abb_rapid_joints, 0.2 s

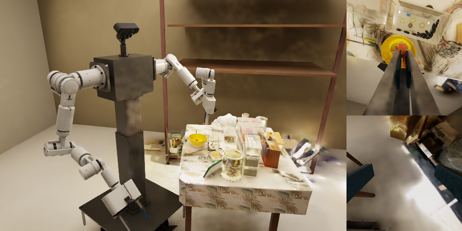R joints -99 78 101 -97 25 45 -14, 513 -406 -54, 73 3 -68, 2 -100 -3, 94. L joints -135 -81 137 -105 -52 128 -111, 397 309 174, -10 2 -100, 69 -72 -8, 6. Torso joints 227. Base. Camera 1168 -974 761, -59 73 -34, 78 63 0
T_ROB_R: MoveAbsJ [-99.1,77.7,100.8,-97.0,25.5,44.6,-14.4], vmax, fine, tool0;
T_ROB_R: g_MoveTo 94.0;
T_ROB_L: MoveAbsJ [-135.0,-80.9,136.5,-105.0,-51.6,128.4,-110.5], vmax, fine, tool0;
T_ROB_L: g_MoveTo 5.7;
Set_torso [227.0];
Set_base [0.0,0.0,0.0];

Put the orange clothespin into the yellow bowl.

T_ROB_L: MoveAbsJ [-125.0,-78.2,141.5,-105.9,-44.2,121.0,-109.3], vmax, fine, tool0;
T_ROB_L: g_MoveTo 2.1;
